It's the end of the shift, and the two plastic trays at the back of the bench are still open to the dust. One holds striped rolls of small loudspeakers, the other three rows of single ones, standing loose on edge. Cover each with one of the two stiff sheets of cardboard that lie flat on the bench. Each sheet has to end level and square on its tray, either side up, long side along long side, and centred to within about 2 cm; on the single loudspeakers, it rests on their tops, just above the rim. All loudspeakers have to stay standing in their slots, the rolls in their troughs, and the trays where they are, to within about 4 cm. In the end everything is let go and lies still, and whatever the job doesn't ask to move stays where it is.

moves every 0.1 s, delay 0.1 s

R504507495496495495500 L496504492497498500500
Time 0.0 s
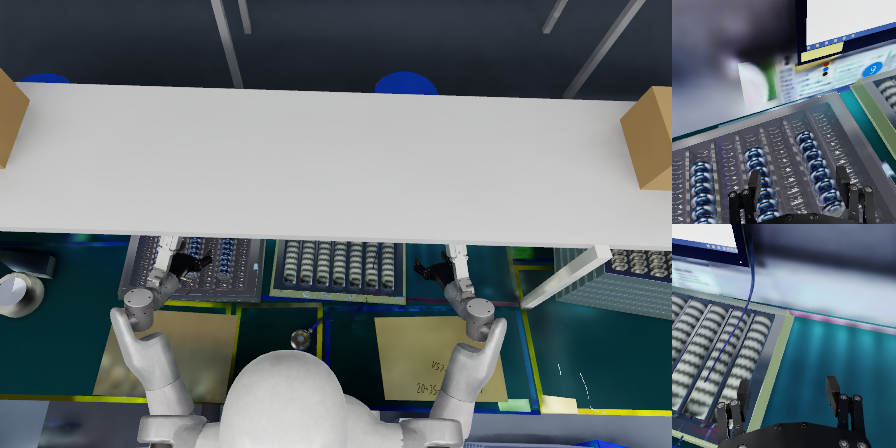C565 R568779354478558578597501526071e561772233 L408778362522557579596503471071e415774242

R508513490492491490500 L492509484494497501500
R513516488491490487500 L490511480493496501500
R512516488491489487500 L489511480493496501500
R512517488491489487500 L489511480493496501500
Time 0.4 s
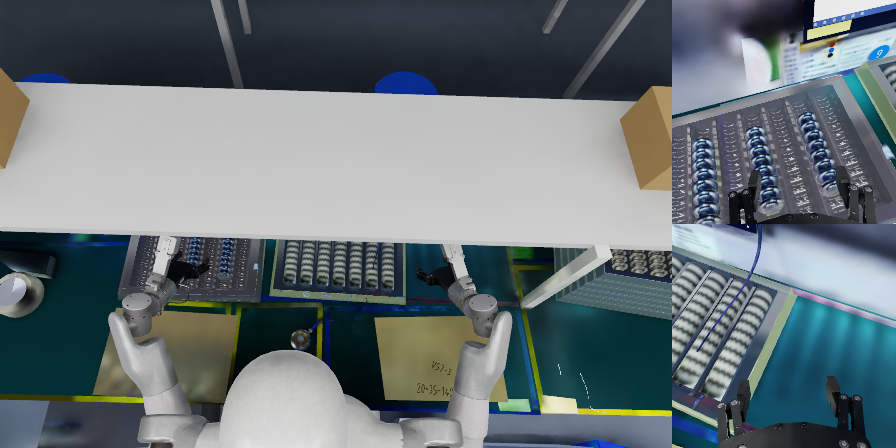C565 R570783351477568569592493538071e572768232 L405781356519563575597501475071e414773239

R513516488491489487500 L489511480493496501500
R512516487491489488500 L490511480493496501500
R512516488491489487500 L489511480492496501500
R512517488490489487500e536469504 L490511480492497501500
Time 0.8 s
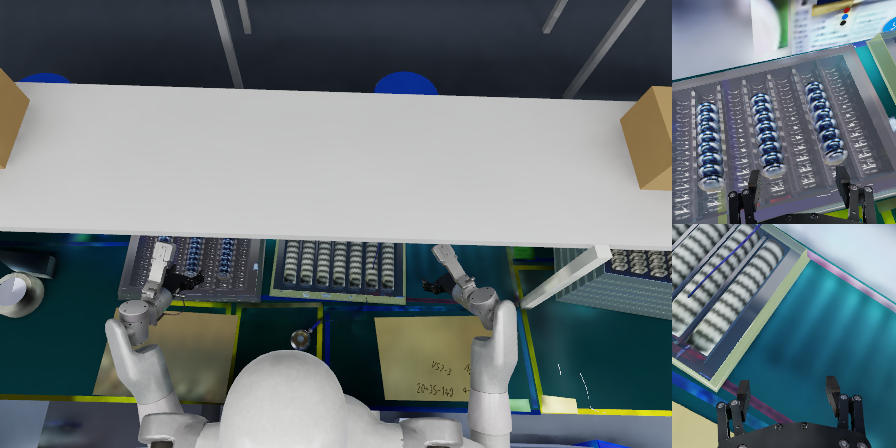C565 R574790345479580556583484554071e585760232 L401786348514571569598500481071e411772235

R512515489491489488500e536466506 L489510481493497502500
R515515489491489486500 L489511481493496501500
R513516489491489487500 L490512481493496501500
R508508495495494493500 L497506490497497500500
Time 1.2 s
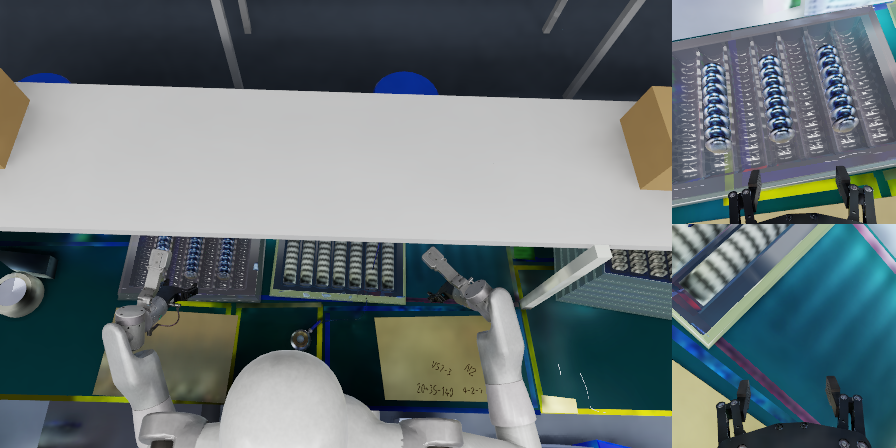C565 R578798340486590541569480569071e597749235 L396791340508579561599501486071e410772232

R507506497496495494500e514480508 L497505493497498500500
R506510495495493492500e516477511 L494508490496497500500
R509509495495493491500 L495507491496497499500
R505504499497496495500 L497504494
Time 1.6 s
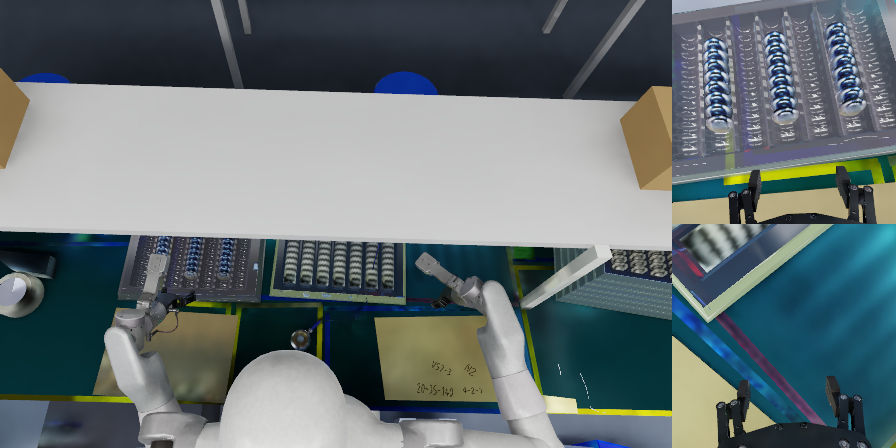C565 R580802337492594532560479577071e603741238 L394794336506582557599500489071e414773232

R504503500498497496500 L498504497498499500500
R503505499498496496500e507488508 L498506496
R502505499497496496500e507486508 L499507496498499500500
R506503500498497496500 L498507496497498500500
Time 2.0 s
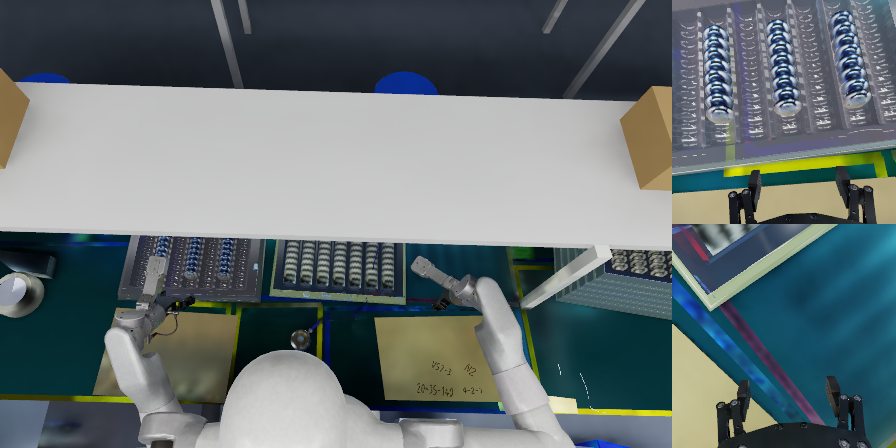C565 R581805336495596528555479581071e605738241 L393796334505583555600500491071e415773231

R504502501498498497500 L499506496497498500500
R503504499498497496500 L499505496497499500500
R502503500498497497500 L499505496497499500500
R501502500e504492505 L500504497
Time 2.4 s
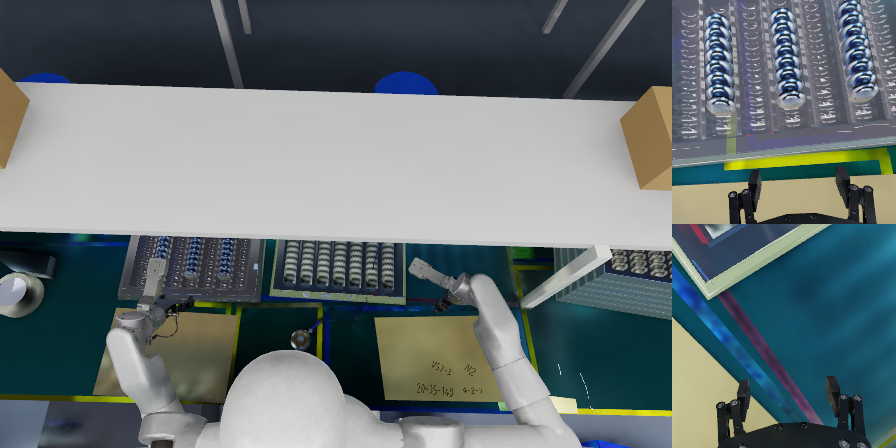C565 R582806336499597524550480584071e606736243 L392798333503585553600501492071e416773231

R502499502e504492503 L501502499
R504498502
R502499501
hold
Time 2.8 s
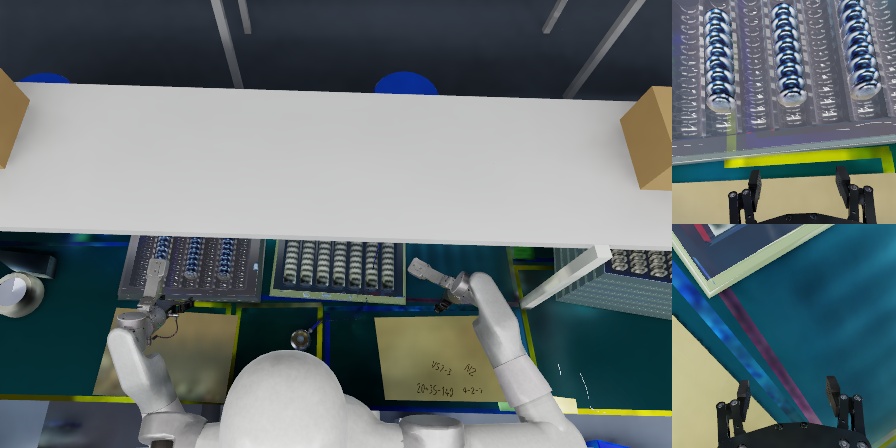C565 R582807336499597524549480585071e606734244 L392799332503585553600501493071e416773231

hold
R501508499 L490511501497500500500
R500517499 L479521502495500500500
R498518497 L479517502496500500500
R497517497 L481518502497499501500e484496502
R498516499 L483520503497500501500e483495501
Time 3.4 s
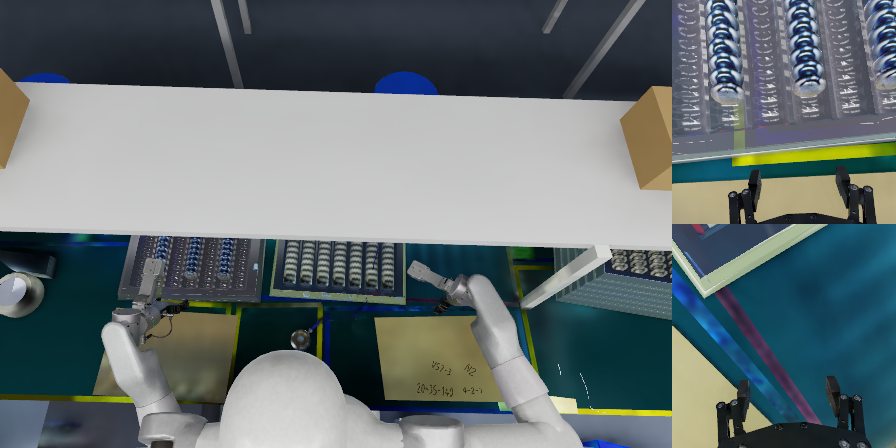C565 R583812336500597524550479584071e605736244 L386806333503588548600500493071e413773233

R498515498 L485521499495500501500
R498508499 L492511500
R498505499 L497508502
R498504500 L498511502499500501500
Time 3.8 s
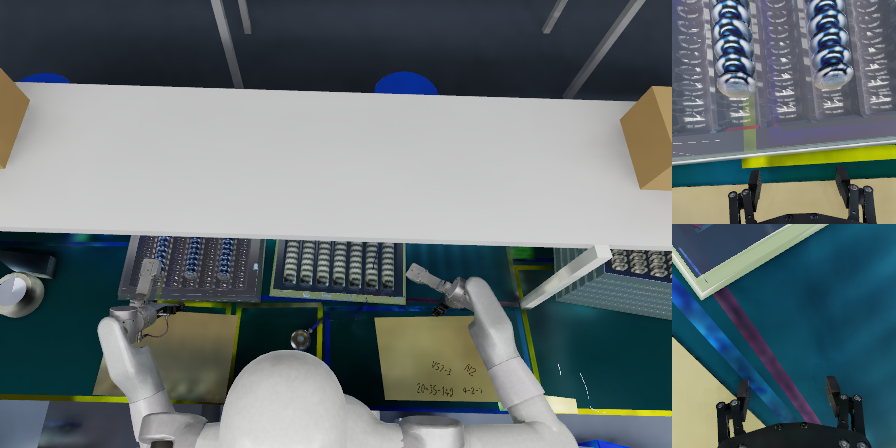C565 R583816336500597524550480584071e604738244 L381813333503590544600501493071e409772234

R499504500 L500512501e496498499
R499504500e501497501 L500509501e494498498
R498503499e501497501 L497509498498501500500
R501501500 L499508499
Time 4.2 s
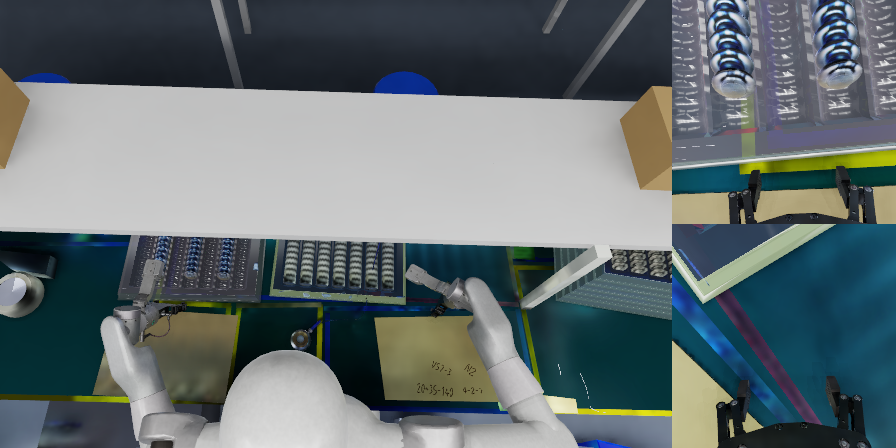C565 R582818335499597523550480584071e604738244 L381817333502591542600501493071e408771234

L499503501
R500502500 L500503502
R499503500 L500504502
R499504500 L500505501
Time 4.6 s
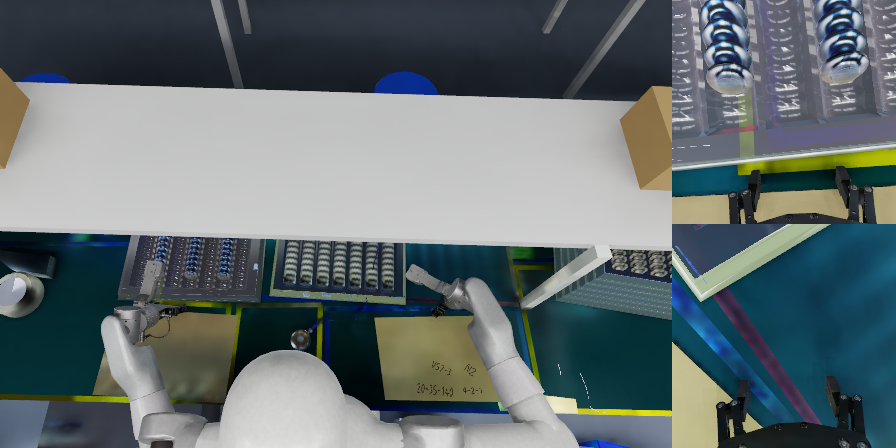C565 R583818336500597524550480584071e604738244 L381820333503591541600500492071e408771234

R498504500 L500503501
R499503500 L500502501
R498501500
R498501499
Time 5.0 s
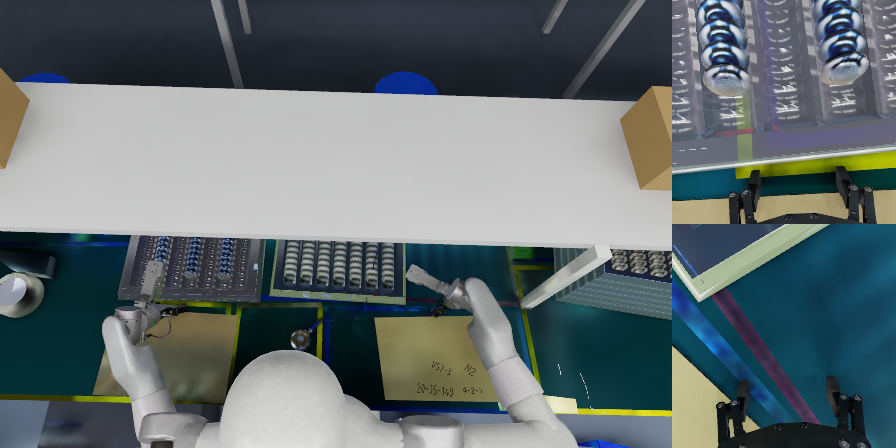C565 R583819336500597524550479584071e604738244 L381820333503591542600500492071e409772234

R499502499
R499502499
R499501499
hold
R499501499
R499501499
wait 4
L499502499
L499503499
L499503499
L499503499
L499503499
L500503499
L500503499
L499503498
L499503498
L500503498
L500503498
L499503498
L499503498
L500503498
L500503498
R499501496 L499503495
R499502493 L499503492
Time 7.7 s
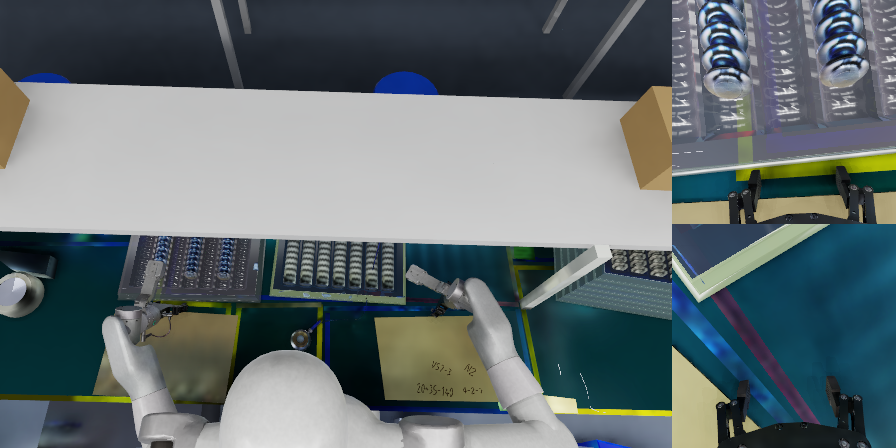C565 R583819336500597524550479584071e604738244 L381820334503590542600500492071e409772234

R499502481 L499503483
R500502469 L498503476
R502502463 L498503473
R503503463 L498503472
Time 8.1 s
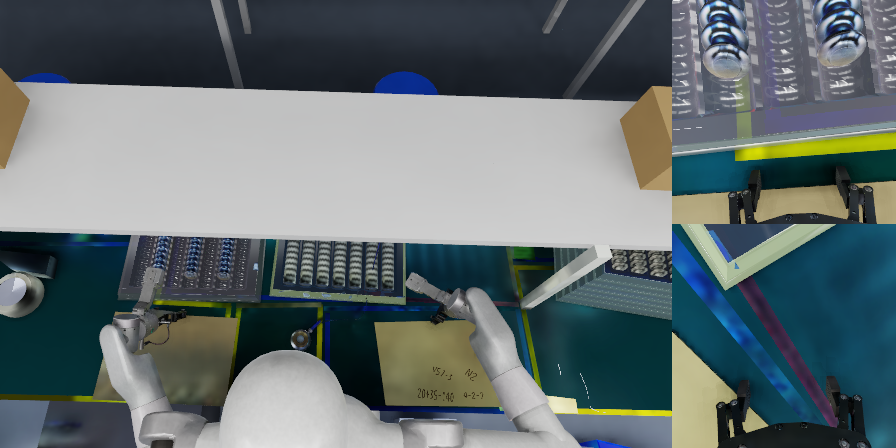C565 R582818329499597525550479584071e606735238 L381820328503590543600500492071e410771229

R502503462 L498503472
R502503462 L498504472
R502495475501496499500 L499497483499507503500
R501487487504492499500 L500490493499514505500e472485484
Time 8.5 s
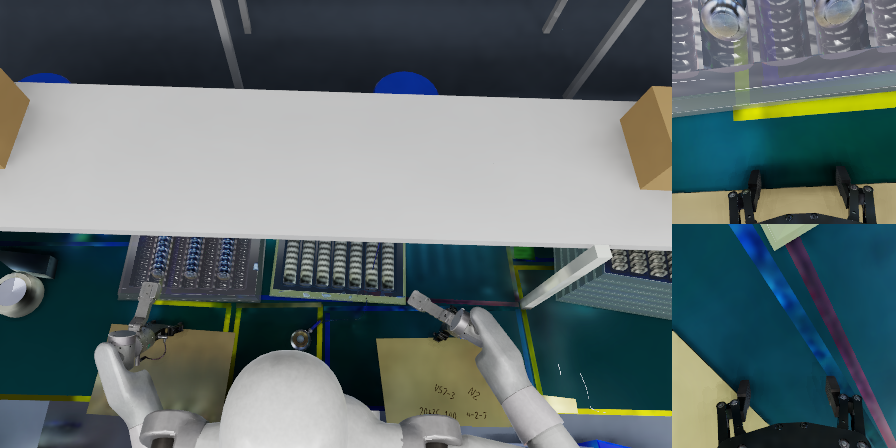C565 R582818317499597526549478584071e609727229 L380820319503590543599501490071e411769221

R501484490506491498500 L499486495500517506500e465481484
R499489483505491498500e499486473 L497486493500518507500
R498496476505491499500 L499491489500518506500
R497500473505492501500 L500492487500518506500
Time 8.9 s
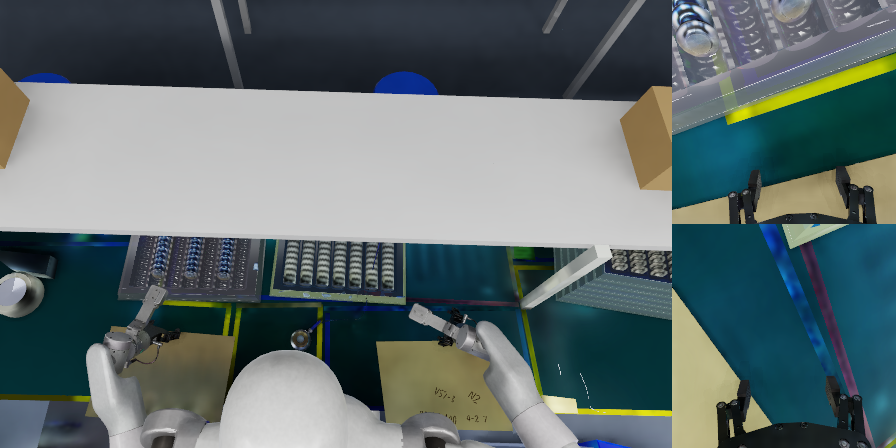C565 R583811314498593536537467587071e609720220 L380816316507591542594509466071e401763214

R498502472505492501500 L499495484500517506500e476474478
R499501474506492500500 L499496484501517505500e475471478
R499501474506493500500 L498499480500518506500
R499500474506493500500 L499498482501517506500
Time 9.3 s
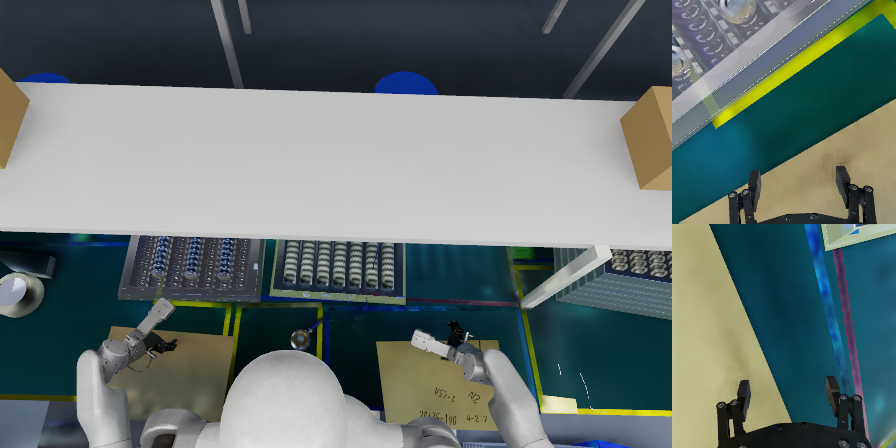C565 R582811305492589545525458587071e603719204 L381814310511591541581516443071e393754207

R499499474506493500500 L500498483503517506500
R499499475506493501500e472499463 L500498483504517505500e490474480
R499499475507493501496e467503463 L500498482505516504500e491472480
R501498477508495500500 L499498481505517505500
